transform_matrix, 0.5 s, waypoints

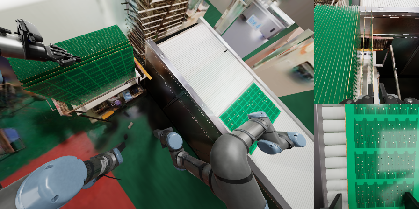R -136 -844 0, 2 -4 -100, 32 -95 4, 88. L 636 123 208, 19 -69 -70, -95 -31 4, 12. Camera 182 -100 674, 18 -23 -96, -32 -93 16
right matrix: 0.948 0.316 0.015 -0.136 0.317 -0.948 -0.040 -0.844 0.002 0.042 -0.999 0.000; gripper: 0.088
left matrix: 0.246 -0.950 0.195 0.636 -0.657 -0.311 -0.687 0.123 0.713 0.041 -0.700 0.208; gripper: 0.012

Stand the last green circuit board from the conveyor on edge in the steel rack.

right matrix: 0.969 0.245 0.015 -0.139 0.245 -0.969 -0.035 -0.845 0.006 0.038 -0.999 0.001; gripper: 0.087
left matrix: 0.247 -0.949 0.194 0.635 -0.657 -0.311 -0.687 0.123 0.713 0.042 -0.700 0.208
